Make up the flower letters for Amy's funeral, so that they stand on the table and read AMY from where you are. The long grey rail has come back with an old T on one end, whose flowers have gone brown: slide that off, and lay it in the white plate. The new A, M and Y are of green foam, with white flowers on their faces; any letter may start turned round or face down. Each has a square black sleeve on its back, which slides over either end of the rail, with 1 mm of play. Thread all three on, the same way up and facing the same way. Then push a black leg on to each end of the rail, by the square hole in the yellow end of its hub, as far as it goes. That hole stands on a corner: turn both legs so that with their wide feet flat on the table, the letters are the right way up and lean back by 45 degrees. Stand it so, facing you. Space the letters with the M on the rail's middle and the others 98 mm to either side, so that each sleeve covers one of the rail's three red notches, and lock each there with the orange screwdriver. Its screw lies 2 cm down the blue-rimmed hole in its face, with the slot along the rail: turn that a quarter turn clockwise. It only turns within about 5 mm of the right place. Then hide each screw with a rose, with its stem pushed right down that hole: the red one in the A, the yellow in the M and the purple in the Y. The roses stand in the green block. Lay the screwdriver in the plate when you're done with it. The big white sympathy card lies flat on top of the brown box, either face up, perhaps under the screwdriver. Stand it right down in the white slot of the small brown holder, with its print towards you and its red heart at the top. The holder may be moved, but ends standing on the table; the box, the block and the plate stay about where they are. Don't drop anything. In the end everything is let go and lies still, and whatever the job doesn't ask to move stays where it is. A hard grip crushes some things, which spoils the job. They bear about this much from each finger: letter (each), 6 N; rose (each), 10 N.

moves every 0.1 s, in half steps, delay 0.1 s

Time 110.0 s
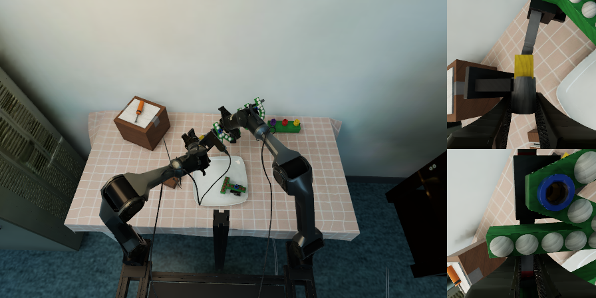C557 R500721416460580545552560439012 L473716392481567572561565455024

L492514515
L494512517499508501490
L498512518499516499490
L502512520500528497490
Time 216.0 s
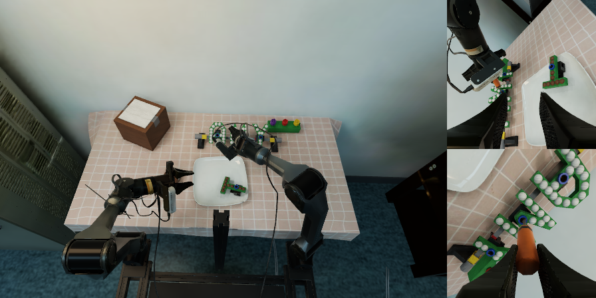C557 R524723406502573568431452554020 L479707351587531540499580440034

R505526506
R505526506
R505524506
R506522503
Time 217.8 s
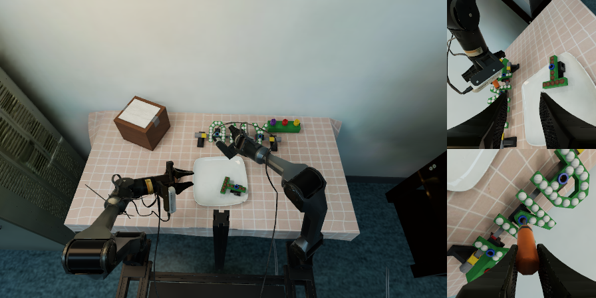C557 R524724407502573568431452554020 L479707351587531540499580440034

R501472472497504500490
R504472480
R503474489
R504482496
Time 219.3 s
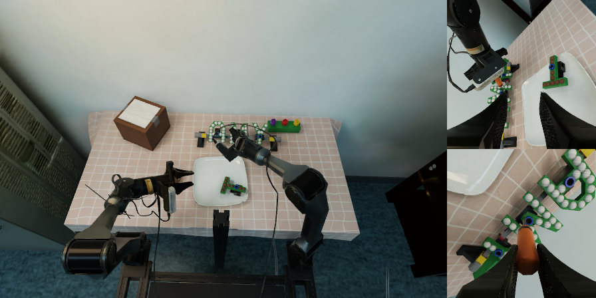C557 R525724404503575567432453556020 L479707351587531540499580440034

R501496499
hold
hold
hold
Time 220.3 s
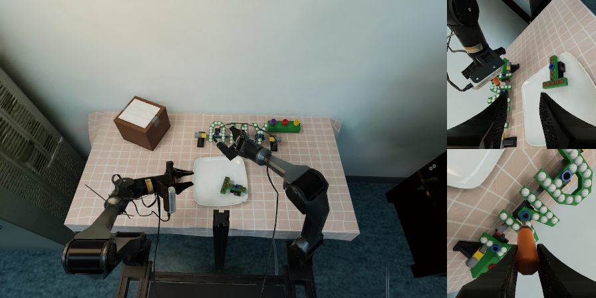C557 R526722406505572569431452554020 L479707351587531540499580440034

R493512504
R493514501
R491512502
R493514501
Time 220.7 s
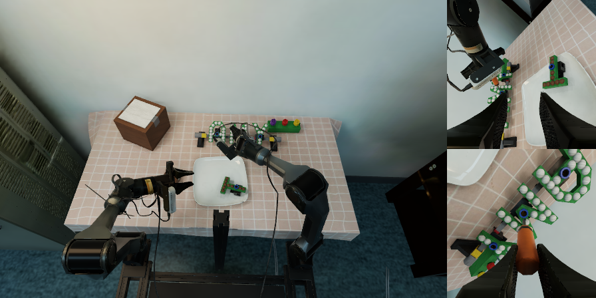C557 R525722406505572569431452554020 L479707351587531540499580440034

R493512501
R496506501
hold
hold
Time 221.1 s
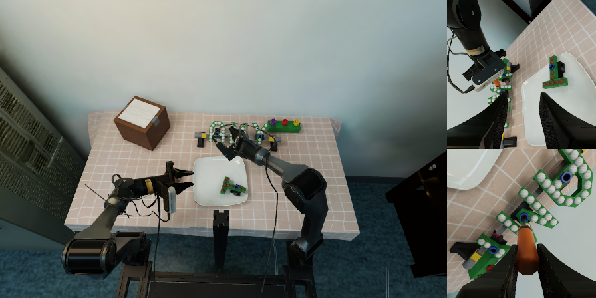C557 R525723407504572569431452554020 L479707351587531540499580440034

hold
R500504503
R500508506
R500512508
R501512510
R501506507
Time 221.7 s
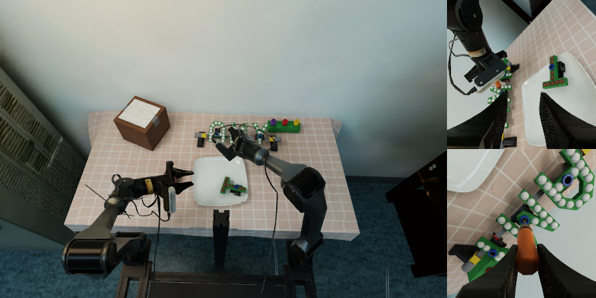C557 R524726407504572569430453553020 L479707351587531540499580440034

R500502506
hold
R501498504
R500498503
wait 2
R500498503
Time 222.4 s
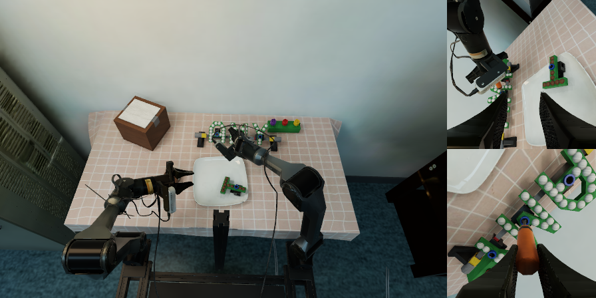C557 R524726408504572569430452554020 L479707351587531539499580440034

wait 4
R503502506
R504508513
R504512516
R502512514
R502510511
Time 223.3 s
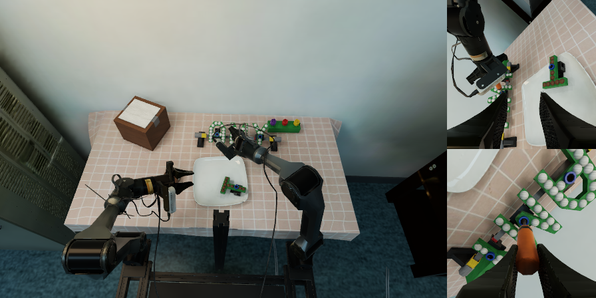C557 R524728410504572569431452554020 L479707351587531539499580440034

R501510510
R501506507
R501502504
hold
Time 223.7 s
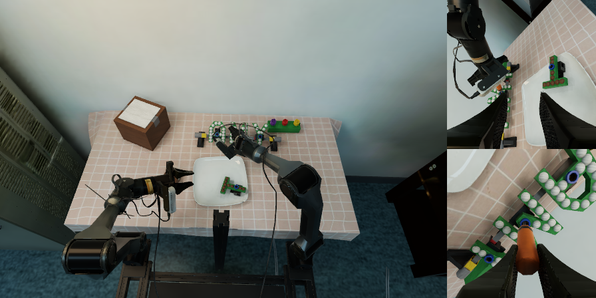C557 R524728411504572569431452554020 L479707351587531539499580440034

hold
hold
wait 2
R500502506494500500490
R498500510489502499490
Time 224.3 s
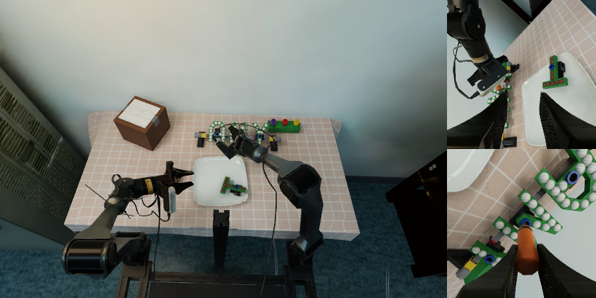C557 R524728412503572569431452554020 L479707351587531539499580440034

R500500508486510505490
R501500501484518512490
R503504494489544535490
R505506493493566555490
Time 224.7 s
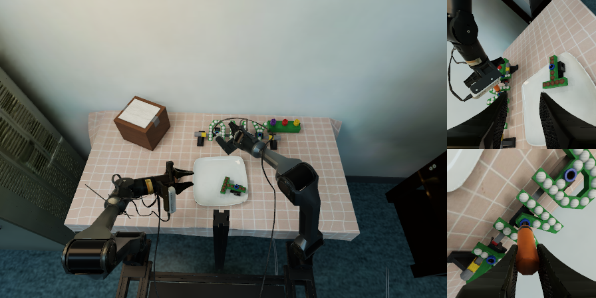C557 R524728414504576565439451562020 L479707351587531539499580440034

R505508490497588573490
R506510489496600582490
R505510487496606588490
R505510487497606589490
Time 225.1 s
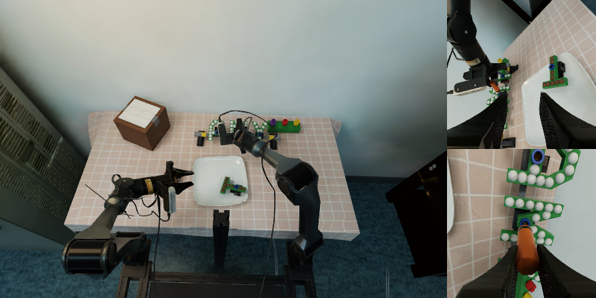C557 R525729413504577563501437577020 L479707351587531539499580440034

R503512486497606589490
R503512486497606589490
R502512485497592576490
R502510485497578565490
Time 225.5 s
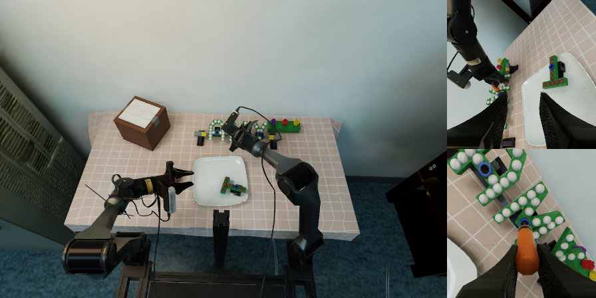C557 R524730411503578562570454554020 L479707351587531539499580440034

R503510486496536528490
R505508487494498497490
R505504482495480480490
R505500479497478479490
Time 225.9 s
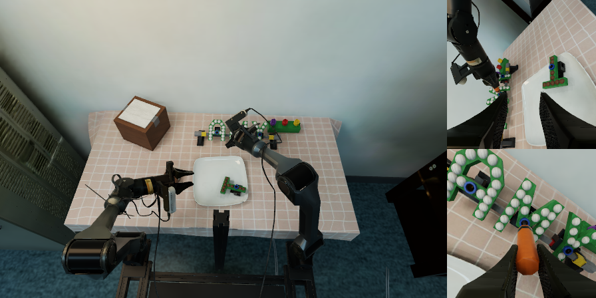C557 R524730411503578562578459548020 L479707351587531539499580440034

R506492471499486487490
R506484465500492492490
R506484471
R502488479
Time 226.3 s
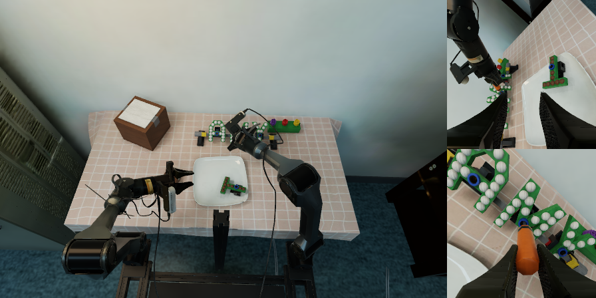C557 R525730409503578563574456551020 L479707351587531539499580440034

R501488483
R502490485
R502490485
R502492485
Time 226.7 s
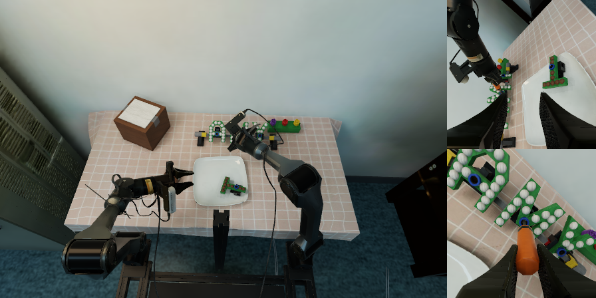C557 R525729408503578563574456551020 L479707351587531539499580440034

R502494487
R500498492
R502500496
hold
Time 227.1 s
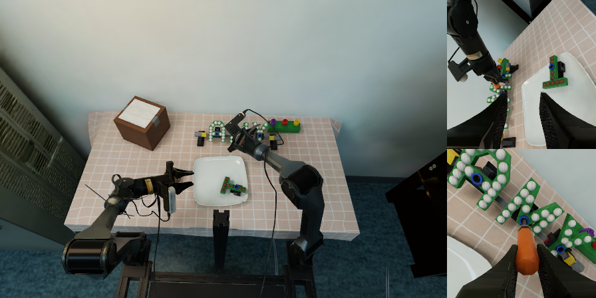C557 R525728407503578563573456551020 L479707351587531539499580440034

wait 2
R500498492504500502490
R499494484507500502490
R498492480508502500490
R498492483511502501490
